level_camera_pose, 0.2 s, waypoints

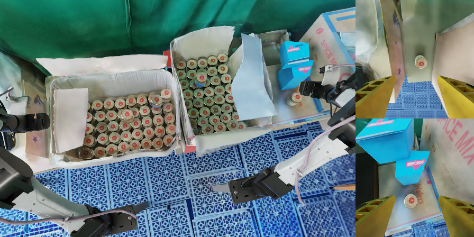R 577 800 419, 5 72 69, 100 -3 -3, 78. L -558 787 244, -7 96 28, 98 2 17, 78. Camera 992, 0 95 32, 100 0 0
R644700355505572569600497497078 L360697311493596528598502517078

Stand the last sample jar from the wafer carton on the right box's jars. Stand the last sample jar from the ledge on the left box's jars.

R641707354500573568600501499079 L363702313497596529599499515079
